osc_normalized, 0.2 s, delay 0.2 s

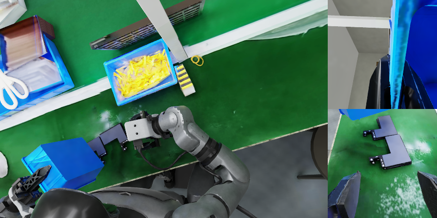R 177 56 75, -24 81 -54, 96 29 0, 66. L 91 212 237, 70 -71 2, 0 -3 -100, 3. Camera 177 -206 854, 9 22 -97, 3 -97 -22

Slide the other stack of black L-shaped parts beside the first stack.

[0.018, -0.163, 0.048, 0.111, 0.034, -0.073, -0.87, 0.002, -0.002, 0.001, -0.001, 0.000, -0.009, 1.00]
